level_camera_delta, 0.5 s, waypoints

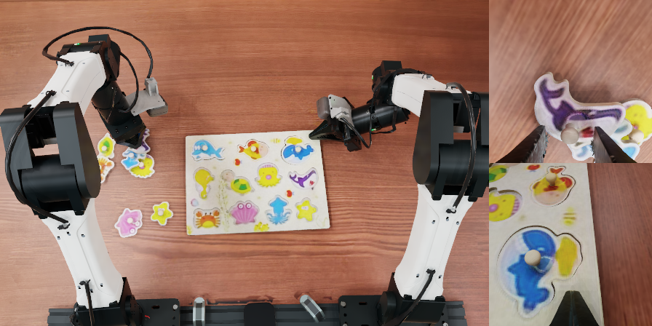R 146 858 363, -83 56 -7, -4 8 100, 0. L -252 852 357, 11 98 -18, 53 -21 -82, 31. Camera 880, -1 94 33, 100 1 0

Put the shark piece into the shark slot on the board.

R508524488494498490500 L499504498499501500495
